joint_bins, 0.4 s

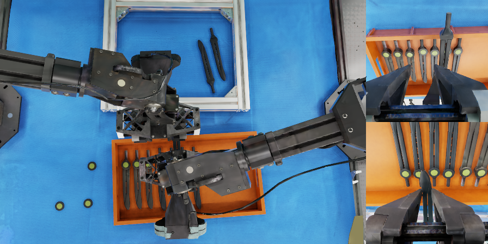R joints 17 31 -12 -6 74 -73, -117 -5 78, 13 -2 -99, -4 100 -2, 12. L joints -4 17 1 -9 71 -94, -61 35 123, -15 -1 -99, 6 -100 0, 30. Camera -162 16 787, 19 -4 -98, 1 -100 4

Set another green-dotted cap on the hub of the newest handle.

147 111 158 131 117 143 0 111 112 150 143 125 161 122
